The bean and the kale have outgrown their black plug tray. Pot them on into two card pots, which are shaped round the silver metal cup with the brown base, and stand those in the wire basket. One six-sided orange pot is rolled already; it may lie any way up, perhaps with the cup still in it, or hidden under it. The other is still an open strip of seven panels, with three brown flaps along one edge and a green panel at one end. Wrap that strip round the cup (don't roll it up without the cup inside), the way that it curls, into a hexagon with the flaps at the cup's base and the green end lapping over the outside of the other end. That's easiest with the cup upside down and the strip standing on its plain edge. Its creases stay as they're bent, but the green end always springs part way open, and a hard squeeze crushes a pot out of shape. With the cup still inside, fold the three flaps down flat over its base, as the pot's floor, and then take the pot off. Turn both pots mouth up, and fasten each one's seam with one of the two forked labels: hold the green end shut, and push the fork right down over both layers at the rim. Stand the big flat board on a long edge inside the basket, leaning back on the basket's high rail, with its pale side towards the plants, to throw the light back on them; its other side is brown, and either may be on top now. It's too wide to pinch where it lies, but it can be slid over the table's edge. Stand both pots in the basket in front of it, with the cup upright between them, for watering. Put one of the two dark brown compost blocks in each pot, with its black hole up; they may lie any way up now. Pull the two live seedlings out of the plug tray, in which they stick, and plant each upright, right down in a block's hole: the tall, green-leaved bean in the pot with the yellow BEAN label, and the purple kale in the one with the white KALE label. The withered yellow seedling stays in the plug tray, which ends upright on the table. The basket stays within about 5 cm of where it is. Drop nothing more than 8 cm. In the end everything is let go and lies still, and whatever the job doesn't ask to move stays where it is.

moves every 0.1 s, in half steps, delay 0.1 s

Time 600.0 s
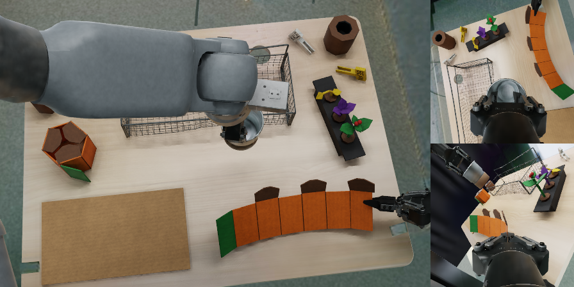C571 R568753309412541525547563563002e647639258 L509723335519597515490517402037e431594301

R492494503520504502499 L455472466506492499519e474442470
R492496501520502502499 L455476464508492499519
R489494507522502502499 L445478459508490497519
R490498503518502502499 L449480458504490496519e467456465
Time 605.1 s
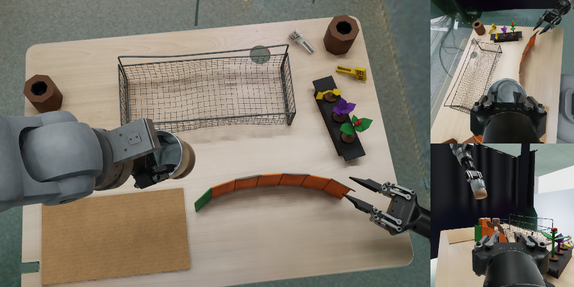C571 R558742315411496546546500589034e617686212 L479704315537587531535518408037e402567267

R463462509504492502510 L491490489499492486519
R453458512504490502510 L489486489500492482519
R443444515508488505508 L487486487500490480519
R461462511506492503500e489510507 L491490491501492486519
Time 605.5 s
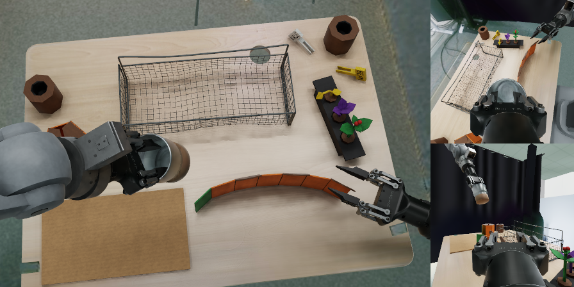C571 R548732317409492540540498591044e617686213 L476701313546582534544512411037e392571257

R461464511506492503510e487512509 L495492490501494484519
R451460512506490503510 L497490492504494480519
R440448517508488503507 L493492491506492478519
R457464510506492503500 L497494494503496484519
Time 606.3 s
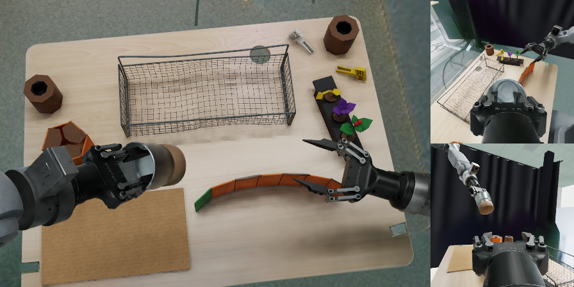C571 R529718321404487527528492596072e614690220 L474697310562566542553504415037e379582239

R453472508508490503509 L492496497503494484519
R443474507508488501508 L494490497506494480519
R431466510510486503506 L491494493506494478519
R453474508508490503500e497504538 L492494497505496486519
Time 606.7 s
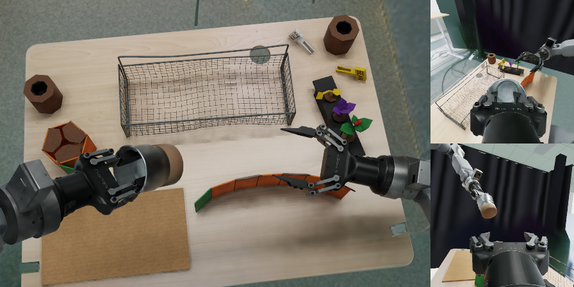C571 R519712322403485519521487597081e611693226 L473696309569555547557499418037e375588232

R451480506508488501509e496504542 L490498497503494486519
R441484505510486499509 L494492497506494480519
R427478508512484501507 L490496495504494476519
R450486504508490501500 L492498497503496486519
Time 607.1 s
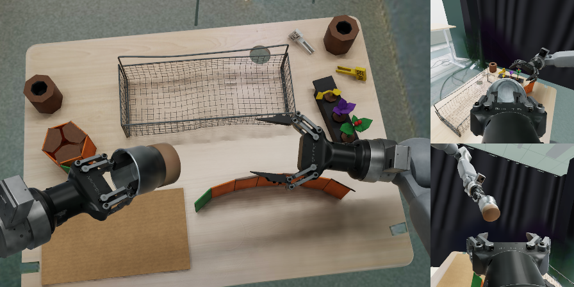C571 R509708323402484511513482597089e608694233 L472694308573546551559495420037e374591228

R451494504510490499500 L492500499503494486519
R440500503512486499500e477506554 L496494500506494480519
R423492506514482501500e468506570 L492498497506494478519
R449498506508488499500 L494500499503496486519
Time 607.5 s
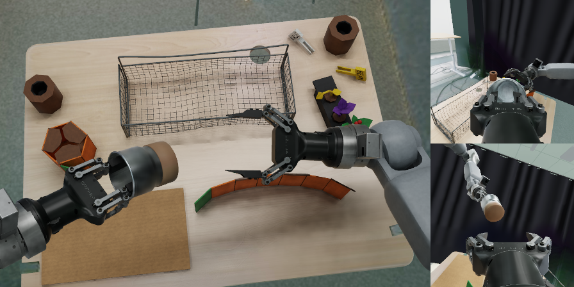C571 R496706324401483499504473596090e602697243 L471693308576532556562489422037e372598225

R480500502 L494502499504494480519
L496496500509490469519e487586459
L494506503500502472519e490600451
L497508512496518480519
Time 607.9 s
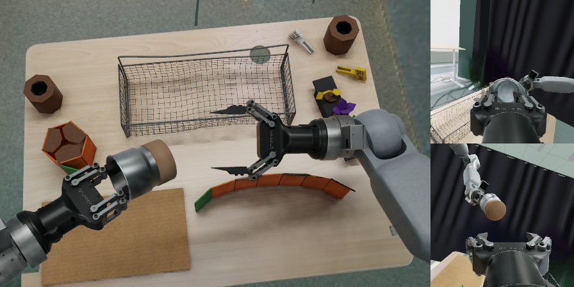C571 R491706324401484495500471596090e600697248 L471692308578518560563483424037e370608221

L499514538495526486519
Re513492507 L506530545491530489519
Re513492507 L506526553491528489519e547686492
L502522550493522491519e548646520
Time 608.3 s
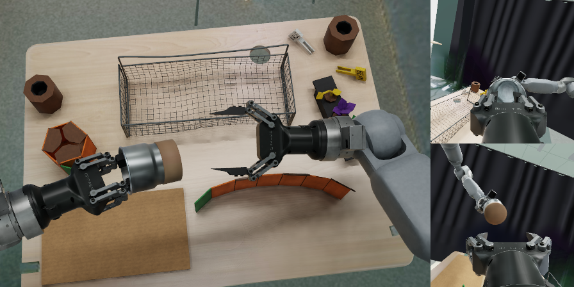C571 R491706324401484495500471596090e601697248 L474696310590511542544470415037e372636212

L500520544495516494519
L498514526496508498519
L500514518496508496519
L505514512496512496519
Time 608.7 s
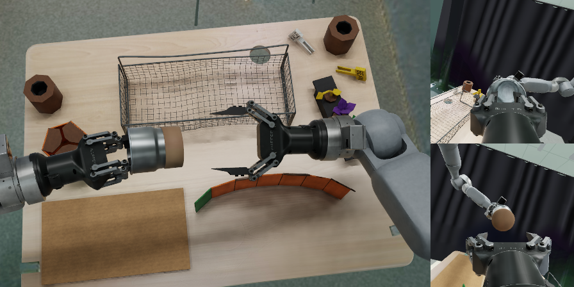C571 R491706324401484495500471596090e601696249 L475699318595508530531465412037e379658217

L504514518496510498519
L501512514496508498519
L503510512496508496519
L503512512496508498519
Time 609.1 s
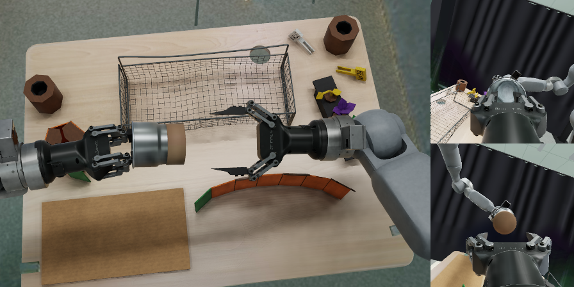C571 R491706324401484495500471596090e601696249 L476701320597506522522462410037e383664224

L503512514496508498519
L501508510498504498519
L500506504498500500519
L500504498498500500519
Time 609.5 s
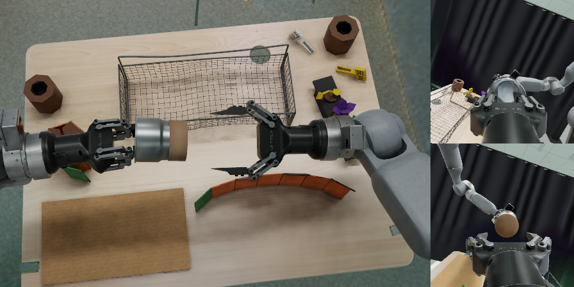C571 R491706324401484495500471596090e601696249 L477702323598504517518461410037e386668228

L500502498500500500519
L500502498500502500519
L500502498500502500519
L500502502500500500519
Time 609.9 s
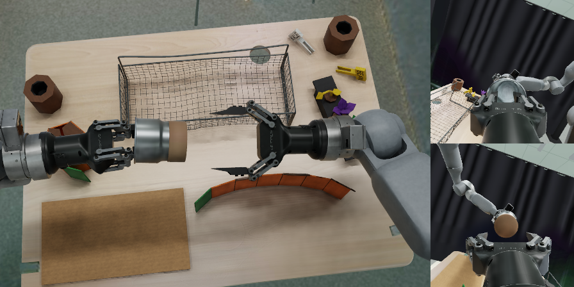C571 R491706324401484495500471596090e601696249 L477703322598504517517460410037e386668228

L500500500500500500519
L500500500500500500519
R478494500500500502500 L500500500500500500519
R462490499502500504500 L500500500500500500519
R456488494 L500500500500500500519
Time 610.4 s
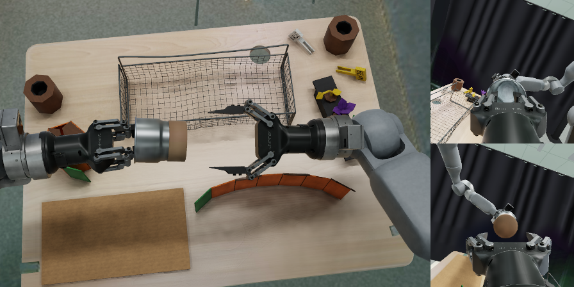C571 R490706324401484495500471596090e601696249 L477703322598504517517460410037e386668229

R466490495500500504500 L500500500500500500519
R474490498 L500500500500500500519
R484494499 L500500500500500500519
R486496499 L500500500500500500519
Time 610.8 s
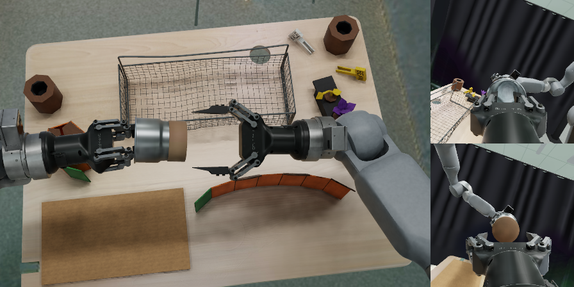C571 R483704324402481495501471596090e597698249 L477703322598504517517460410037e386668229

R484496499 L500500500500500500519
R482496496 L500500500500500500519
R482496496 L500500500500500500519
R482496496 L500500500500500500519
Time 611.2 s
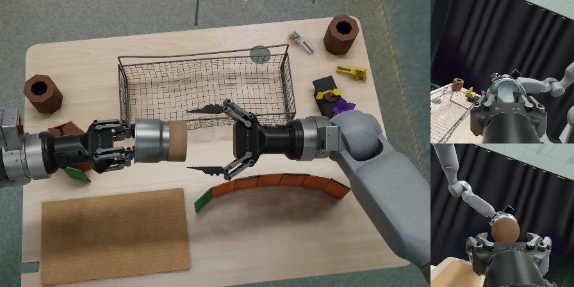C571 R481704324402481495501471596090e596698250 L477703322598504517517460410037e386668229

R484494497 L500500500500500500519
R492496497500500500465 L500500500500500500519
R496498498500500500465 L500500500500500500519
R498500498500498500473 L500500500500500500519
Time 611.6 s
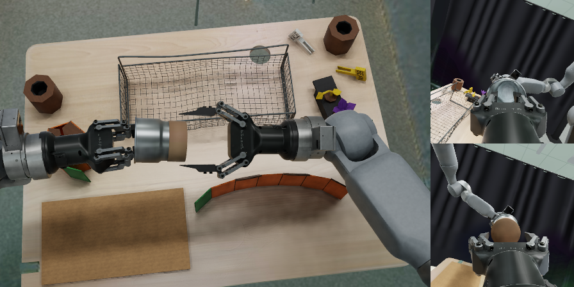C571 R479703323402481495501471596075e595699250 L476703323598504517518460410037e386668229

R498498500500500500490 L502500498498500500519
R498498500500500500489 L502500498498500500519
R498498500500500500489 L502500498500500500519
L502500498500500500519
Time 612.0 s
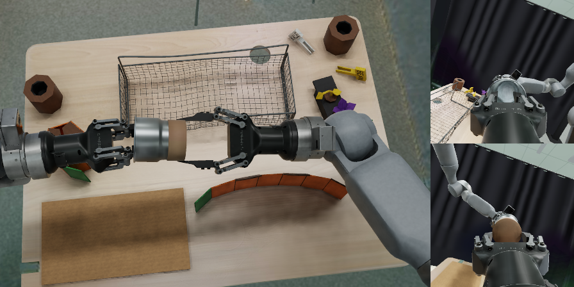C571 R478704323402482495501471596067e595699250 L476703323598505518518460410037e386668228

L502500498500500500519
L502500498500500500519
L502500498500500500519
L502500498500500500483
L502500498500502500483
L502500500500500500486
L498500504500500500495
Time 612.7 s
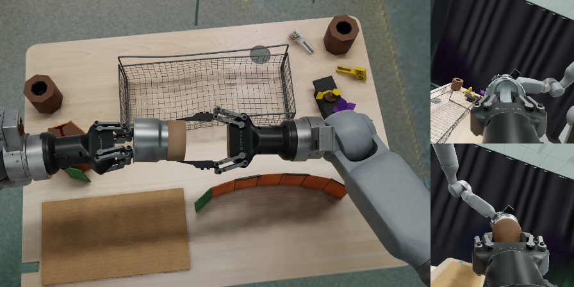C571 R478703323402481495501471596067e594699250 L477703322598504517517460410025e386668228

hold
L500500500
L500500500
hold
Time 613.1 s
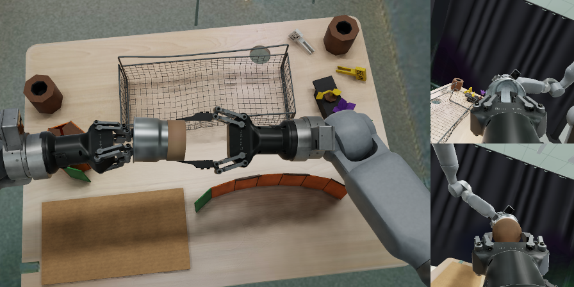C571 R478703323402481495501471596067e594699250 L477703322598504517517460410021e386668229

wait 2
R510502501 L470494499
R520504502 L440490497
R528506502 L422488501
R520506502 L452494502
R518506498 L454490502
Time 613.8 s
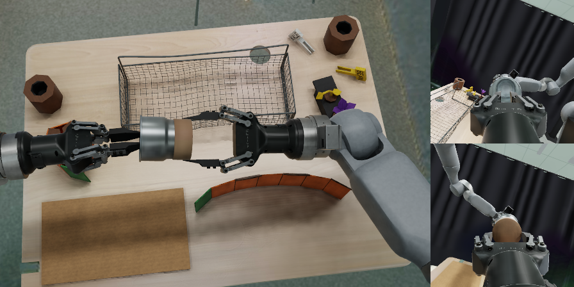C571 R481703324402481495501470596067e596698250 L467701321599505516517460410021e384664228

R521506494 L442480497
R522506496500498498490 L436480501
R515502485509488489490 L480500498507508511495e489476517
R510498475516480479490 L521520494512518519495e495484534
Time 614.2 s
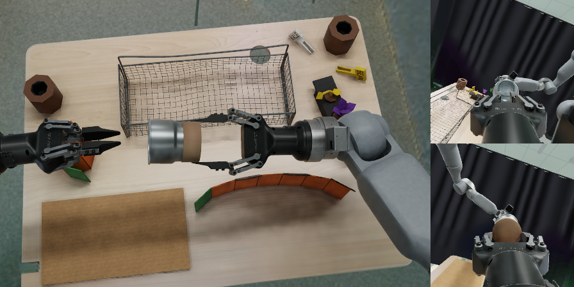C571 R485705322402483493498470595067e598697250 L458698321599506515516461410020e381661227

R505492470518476475490 L547530492516522523500
R501492466518474475490 L557534491518524524500
R503492464518474475490e538464553 L559532489518524522494
R507492466520476476490e543456558 L553530492520524522494
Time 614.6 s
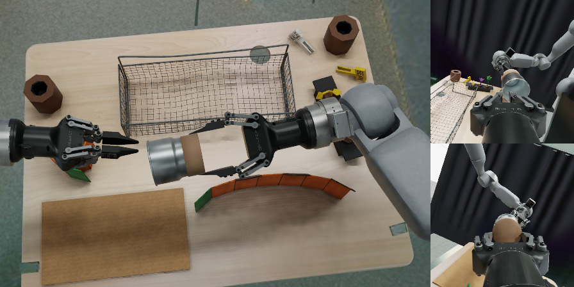C571 R485704317402499478480462590067e602694256 L464704319598520504509471405016e382660234

R513498467520476474490 L549530494522524522500e506496543
R511498463520476476490 L552528496523524518500e508494545
R512500459520476476490e536452547 L554524499523524518500
R518504459518478473490e542442550 L554522501523524516500
